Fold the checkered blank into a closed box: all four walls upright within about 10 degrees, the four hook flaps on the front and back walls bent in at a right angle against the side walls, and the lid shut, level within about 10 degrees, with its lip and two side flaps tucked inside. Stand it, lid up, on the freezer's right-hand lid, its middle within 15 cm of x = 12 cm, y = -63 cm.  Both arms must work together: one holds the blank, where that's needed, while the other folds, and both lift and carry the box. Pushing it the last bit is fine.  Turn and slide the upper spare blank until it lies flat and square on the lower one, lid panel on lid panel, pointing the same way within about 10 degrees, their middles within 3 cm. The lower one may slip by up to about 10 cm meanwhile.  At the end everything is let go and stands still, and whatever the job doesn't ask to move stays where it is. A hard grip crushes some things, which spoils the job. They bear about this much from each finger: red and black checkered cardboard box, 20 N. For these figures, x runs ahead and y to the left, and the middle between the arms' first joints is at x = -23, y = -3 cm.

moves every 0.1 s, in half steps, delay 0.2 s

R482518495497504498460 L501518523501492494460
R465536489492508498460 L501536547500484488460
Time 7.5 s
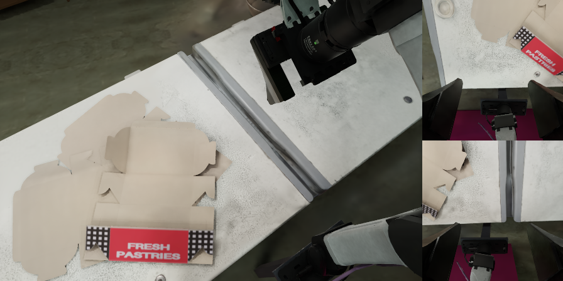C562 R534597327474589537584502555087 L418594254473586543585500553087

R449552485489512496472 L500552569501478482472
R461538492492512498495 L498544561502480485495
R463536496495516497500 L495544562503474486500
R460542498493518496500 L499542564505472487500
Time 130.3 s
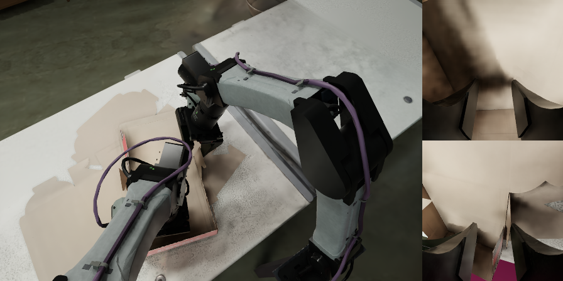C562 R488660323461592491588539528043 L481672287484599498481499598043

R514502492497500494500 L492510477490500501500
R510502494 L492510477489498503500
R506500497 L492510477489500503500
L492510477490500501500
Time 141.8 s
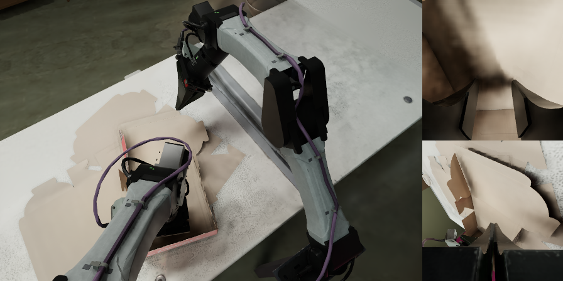C562 R478647350435573480570568523000 L481672287483599498481499598043

R507504454 L494510478490498501500
R508506457 L494510478490498501500
R508508457 L494510478490500501500
R503504465 L494510478490500501500
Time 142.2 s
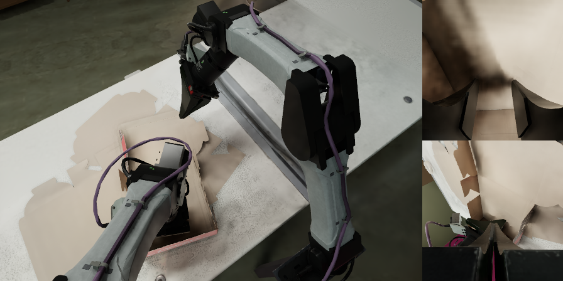C562 R481640339436573478570568523000 L481672287483599498481499598043

R498508483 L494510478490498501500
R498516492 L494510478490498501500
R489506512512490495500 L494510478490498501500
R482494524521478491500 L494510478490500501500
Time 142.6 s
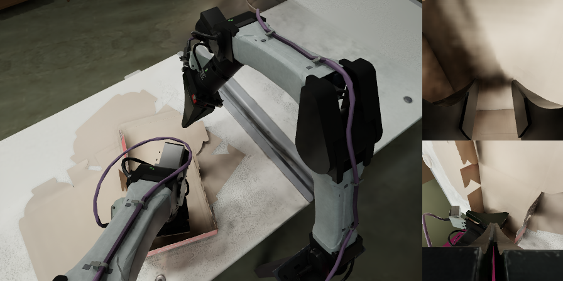C562 R483638333435573479570568523000 L481672287483599498481499598043

R476482539531466490500 L494510478490500501500
R481496538532460484500 L494510478490498501500
R496528519524458477500 L494510478490498501500
R508546502519456474500 L494510478490498501500
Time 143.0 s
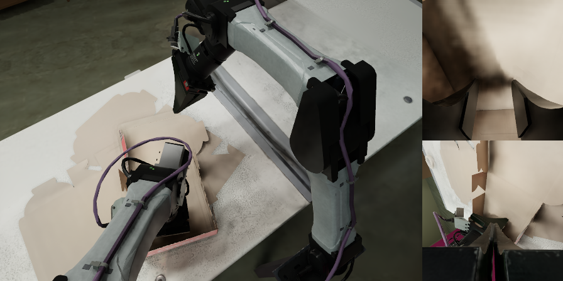C562 R478628339434573485564566540000 L481672287483599498481499598043

R513552489518452476500 L494510478490498501500
R513550484519450478500 L494510478490500501500
R512548482520448481500 L494510478490498501500
R509548484520448484500 L494510478490498501500
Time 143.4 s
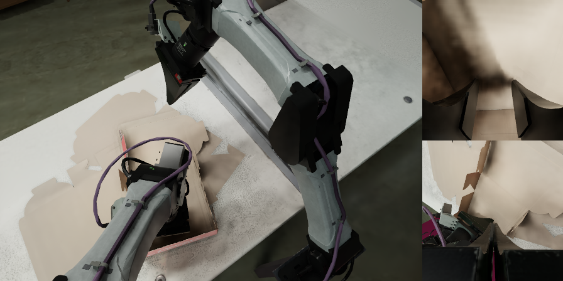C562 R476626340439578485555555562000 L481672287483599498481499598043

R508548486519448486500 L494510478490500501500
R507550488519448486500 L494510478490498501500
R508548490522448485500 L494510478490498501500
R507548492522448485500 L494510478490498501500
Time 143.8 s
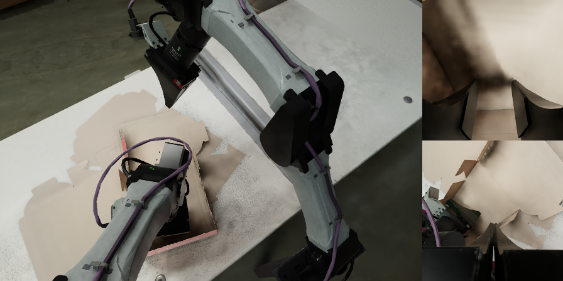C562 R476624337444581481538545581000 L481672287483599498481499598043

R505546491522448485500 L494510478490500501500
R504546493522446485500 L494510478490500501500
R507548492522446485500 L494510478490498501500
R507548492522448485500 L494510478490498501500
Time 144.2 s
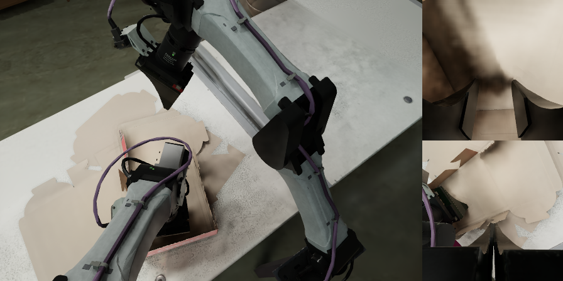C562 R475623334448583480517533593000 L481672287483599498481499598043

R511548488520448481500 L494510478490500501500
R511542488521448482500 L494510478490500501500
R513536484521448482500 L494510478490498501500
R516532484523448483500 L494510478490498501500
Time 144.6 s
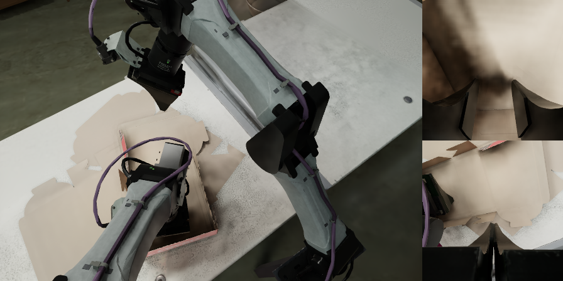C562 R473624333452585481493518598000 L481672287483599498481499598043

R519530486514462483500 L494510478490498501500
R523522492509474484500 L494510478490500501500
R521516500507486488500 L494510478490500501500
R522514498502492488500 L494510478490500501500
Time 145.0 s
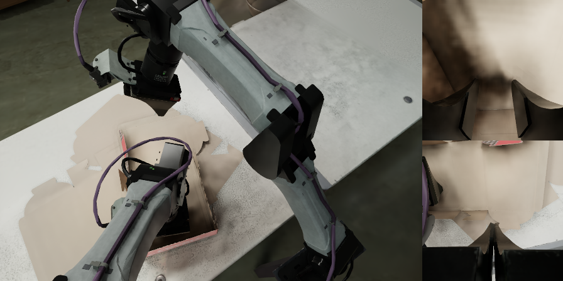C562 R472626331457588479473509596000 L481672287483599498481499598043

R522514498501494487500 L494510478490498501500
R523514497501496487500 L494510478490498501500
R521514496498498487500 L494510478490500501500
R518512492495498488500 L494510478490500501500
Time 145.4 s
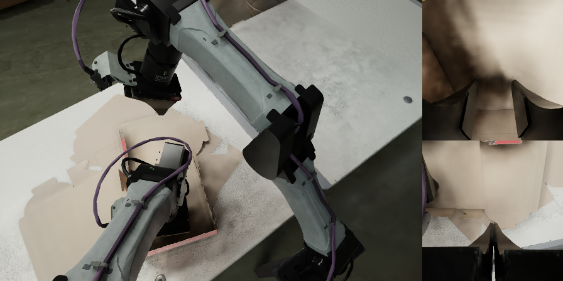C562 R472626332458589481469506595000 L481672287483599498481499598043

R516512488494500490500 L494510478490500501500
R514510487493500492500 L494510478490498501500
R515510485491500491500 L494510478490498501500
R513510484490500492500 L494510478490500501500
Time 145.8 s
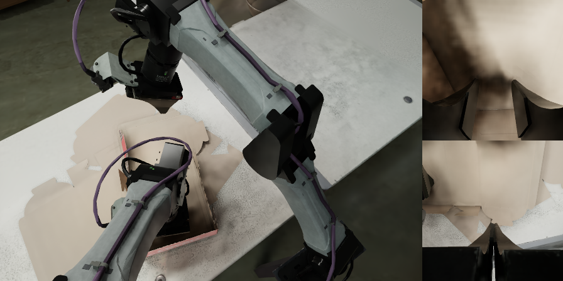C562 R473627333460590482468504595000 L481672287483599498481499598043

R513510484490500492500 L494510478490500501500
R513510484490500492500 L494510478490498501500
R513510484490500492500 L494510478490498501500
R513510484490500492500 L494510478490500501500
R513510484490500492500 L494510478490500501500
R513510484490500492500 L494510478490500501500
R513510484490500492500 L494510478490498501500
R513508484490500492500 L494510478490498501500
R513508484490500492500 L494510478490498501500
R513506484492500493500 L494510478490498501500
R513504484492500493500 L494510478490500501500
R514502483492500493500 L494510478490498501500
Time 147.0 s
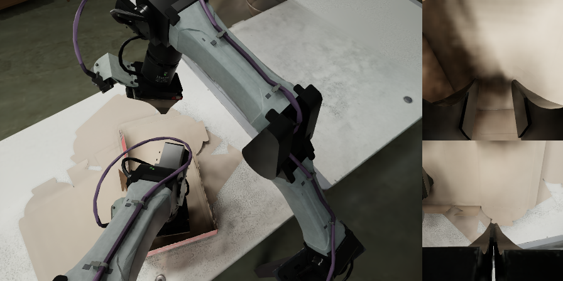C562 R473627333461590482468505595000 L481672287483599498481499598043

R514502483492500493500 L494510478490498501500
R519510499485514494500 L494510478490500501500
R524520514478530495500 L494510478490498501500
R527526526471542495500 L494510478490498501500
R531526538470552497500 L494510478490498501500
R529522542470554500500 L494510478490500501500
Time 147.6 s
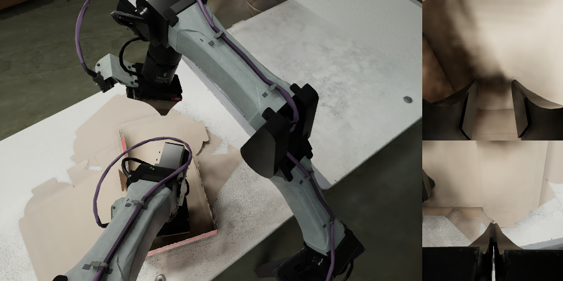C562 R473630334460590480473509596000 L481672287483599498481499598043

R523518536469554501500 L494510478490498501500
R515520538470554504500 L494510478490498501500
R510528544472554505500 L494510478490500501500
R506526551475554504500 L494510478490500501500
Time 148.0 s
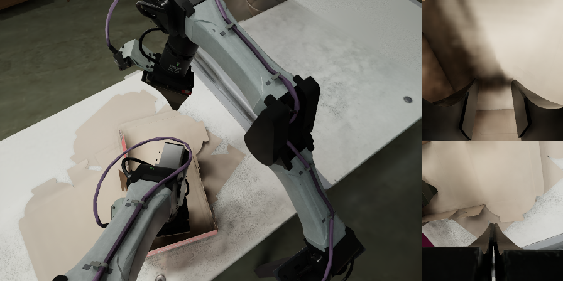C562 R479634340457587478498523597000 L481672287483599498481499598043

R501524560478556506500 L494510478490498501500
R494528563480554507500 L494510478490500501500
R495528562479554509500 L494510478490500501500
R492528564481552510500 L494510478490498501500
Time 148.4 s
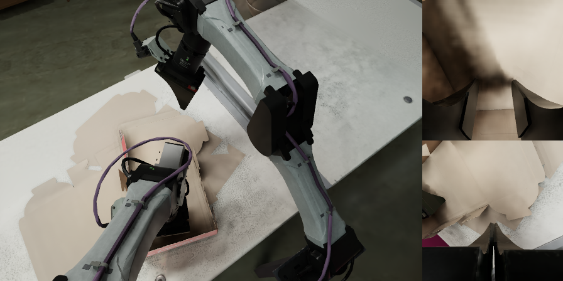C562 R483639345454585475523539589000 L481672287483599498481499598043

R490532568482552511500 L494510478490498501500
R488538571482550511500 L494510478490500501500
R486538575482550511500 L494510478490500501500
R484540578485550510500 L494510478490498501500
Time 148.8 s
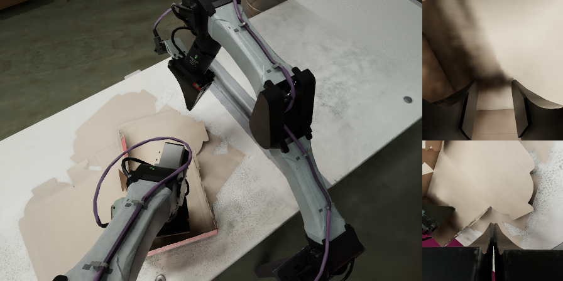C562 R486645349450582472545552572000 L481672287483599498481499598043

R490538572483550509500 L494510478490498501500
R494534563479550509500 L494510478490498501500
R493534565479550509500 L494510478490500501500
R485546563485546510500 L494510478490498501500
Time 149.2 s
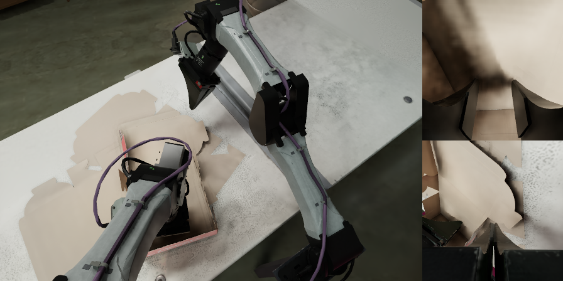C562 R486654355445579472561560551000 L481672287483599498481499598043

R477554558491538509500 L494510478490498501500
R469556556499532511500 L494510478490500501500
R465546563511524513500 L494510478490500501500
R457522570529518518500 L494510478490500501500
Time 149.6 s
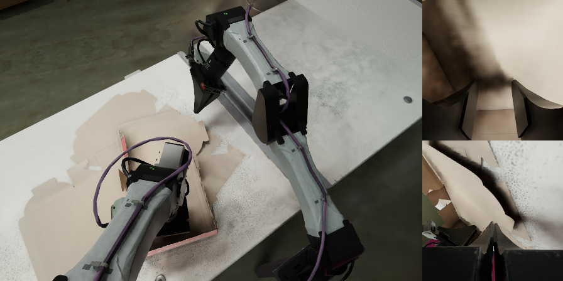C562 R488662355443575467572565524000 L481672287483599498481499598043

R451500576540512522500 L494510478490498501500
R453500568539508520500 L494510478490498501500
R452486574545506523500 L494510478490500501500
R452486574547504522500 L494510478490500501500
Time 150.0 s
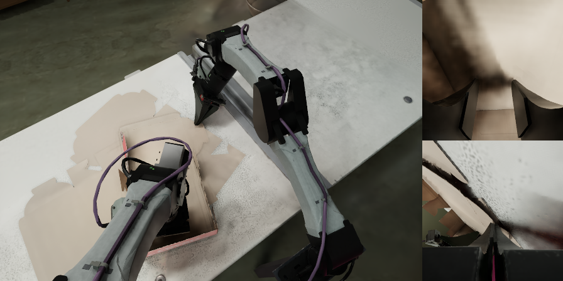C562 R488671353443574463576564511000 L481672287483599498481499598043

R451490571546502521500 L494510478490498501500
R450494568547502519500 L494510478490498501500
R450500566545502518500 L494510478490500501500
R452500565545500518500 L494510478490500501500
